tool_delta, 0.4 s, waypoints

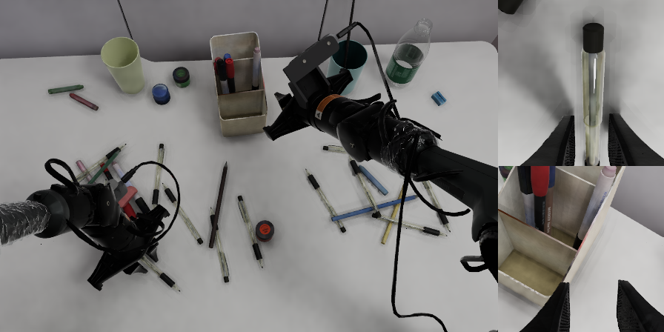R 68 687 424, -40 65 65, 79 -12 60, 25. L -179 824 166, 18 97 -16, 64 0 77, 20. Camera 838, 0 92 39, 100 0 0

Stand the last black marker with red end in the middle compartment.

R449517496502476483501 L499502481491503499499
